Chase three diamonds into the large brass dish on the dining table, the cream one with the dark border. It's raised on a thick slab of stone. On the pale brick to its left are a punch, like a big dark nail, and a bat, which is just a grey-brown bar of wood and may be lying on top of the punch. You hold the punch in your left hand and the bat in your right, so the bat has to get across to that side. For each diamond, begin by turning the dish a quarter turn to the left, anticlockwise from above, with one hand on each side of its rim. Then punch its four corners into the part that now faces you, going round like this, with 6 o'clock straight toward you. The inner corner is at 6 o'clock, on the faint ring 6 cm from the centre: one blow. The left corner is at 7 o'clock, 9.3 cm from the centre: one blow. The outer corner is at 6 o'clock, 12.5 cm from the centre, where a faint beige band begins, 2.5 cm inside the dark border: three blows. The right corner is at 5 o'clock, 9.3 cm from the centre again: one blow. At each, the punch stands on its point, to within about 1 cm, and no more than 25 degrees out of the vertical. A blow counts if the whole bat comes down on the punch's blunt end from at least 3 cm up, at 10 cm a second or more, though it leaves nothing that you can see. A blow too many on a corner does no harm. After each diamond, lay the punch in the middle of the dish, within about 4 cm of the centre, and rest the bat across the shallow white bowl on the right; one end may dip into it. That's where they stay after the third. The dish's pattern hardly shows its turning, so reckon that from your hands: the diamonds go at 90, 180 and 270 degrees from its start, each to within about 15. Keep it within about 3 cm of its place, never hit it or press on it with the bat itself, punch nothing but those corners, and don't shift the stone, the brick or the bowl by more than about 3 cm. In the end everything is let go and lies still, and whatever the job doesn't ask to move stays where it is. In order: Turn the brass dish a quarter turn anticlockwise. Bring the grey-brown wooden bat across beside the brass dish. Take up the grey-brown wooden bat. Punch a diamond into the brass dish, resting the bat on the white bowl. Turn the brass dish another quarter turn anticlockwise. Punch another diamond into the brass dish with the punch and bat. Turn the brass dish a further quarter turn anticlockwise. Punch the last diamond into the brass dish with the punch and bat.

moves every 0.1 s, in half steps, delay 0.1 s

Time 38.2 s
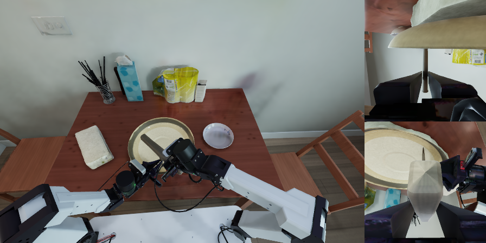C551 R485655325443567548435499424031 L476674334563517576423501564009

R496574504494500494490 L498506500
R498510504500500500490 L498506500
R504460500504500504490 L500504498
R510438495504500504490 L500506498
R506424496506500506490 L500506498
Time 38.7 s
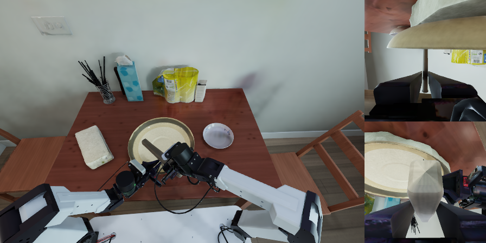C551 R484659325444568547435499424031 L475674334562517576422501563009

R504486498500500500490 L500506498
R502550498495500492490 L500504498
R502582500493500489490
R498578502495500492490
R498510504500500502490
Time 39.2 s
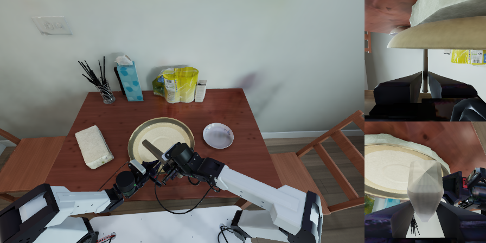C551 R484663325445570546435499424031 L475674334562517576422501563009

R504458500504500504490
R510436497504500504490
R506424498506500506490
R504488498500500500490
R502550498495500492490
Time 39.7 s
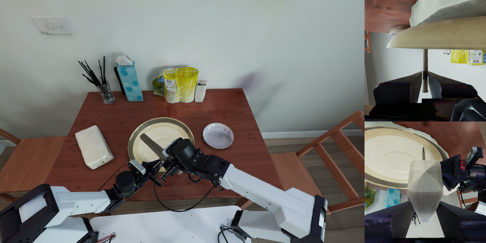C551 R484652325441565549435498424031 L475674334562517577422501563009

R500582500493500489490
R498578502495500492490
R498510502500500500490
R504458500504500504490
R514438501504500504490 L506484506
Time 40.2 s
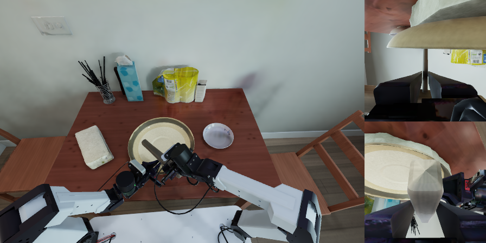C551 R484661325444569547435499424031 L475674334562517576422501563009

R517424509506500506490 L509468511
R534458530 L526470534
R547494545 L538470557
R551510549 L542466565506496494492
R536510534 L533468554509494493492
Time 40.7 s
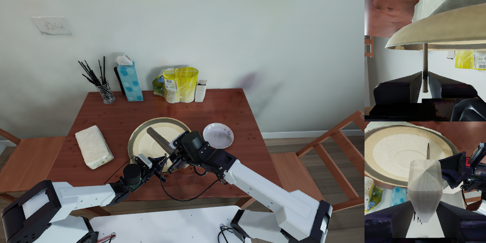C551 R491651333443565550433499426031 L482674339564523574424501565009

R525508524 L523474546509494493492
R509506509 L510482531511494493492
R502504500 L501486522511494491492
R498502496 L497496516509494493492
R498502496 L495508512506494494492
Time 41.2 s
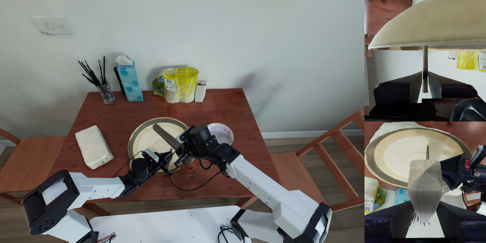C551 R495653338443566549434499425031 L487675345564520574424502565009

R498532498498498498490 L495506510504494496492
R496560500494498494490 L493502508
R496574502494498494490 L493504508
R494572504496500494490 L493504508
R496510502502500500490 L491504507
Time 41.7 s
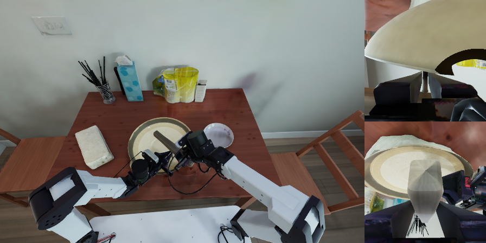C551 R495665338445569547435499424031 L487675346564517575424502565009

R502464498502500502490 L494502506
R506468494 L494502506
R504450498504500504490 L494480504
R506440496504500506490 L494458504
R504438496 L498450504
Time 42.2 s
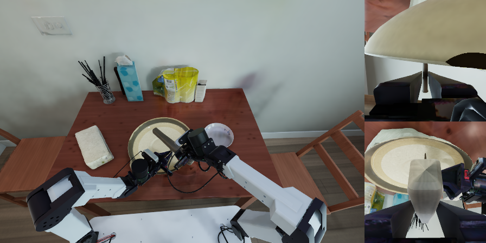C551 R495657338444567548435499424031 L486675346563520575423502564009

R502450496 L502444506506500494492
R504478494 L503450508509500493492
R502496496 L503458508509498493492
R502502496 L503462508511500491492
L505460508511500491492
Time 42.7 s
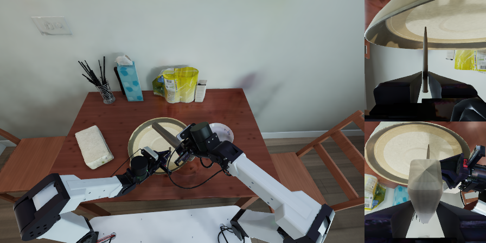C551 R496649337443566549435499424031 L485673345562525575423501564009

L505458508511500491492
L506460506511500491492
L504468506509500493492
L502482504506500494492
L502490502
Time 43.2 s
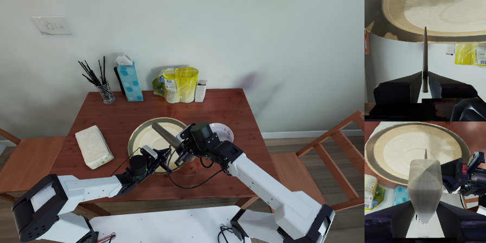C551 R496649337442566549435499424031 L485669346563520575423501564009

L502496500
hold
hold
R522502497 L498504506495500510492
R544502495 L495506512491502519492
R562508500500504498490 L491508515484504527492
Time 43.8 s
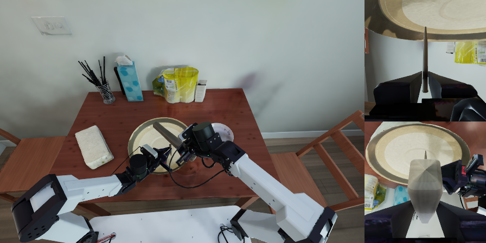C551 R498648337442565549434498425031 L486668347562521575423500564009

R564516504498504496490 L489514515482504533492
R561524516496508496490 L487520515480504535492
R556528526496510496490 L487522515480504535492
R550532535496514496490 L487522515480506535492
R545532541496516496490 L485524513480506535492
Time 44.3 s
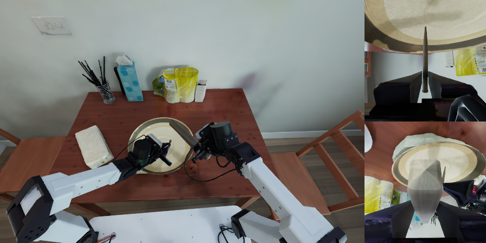C551 R515652342449567554427499432031 L483669353555547569427489567009

R541532547496518498490 L485526513480506535492
R541530549498518498490 L485524511482504535492
R541530549498518498490 L485524511482504535492
R543532547498518498490 L483524515482504535492
R545534547498518496490 L481528515480504535492
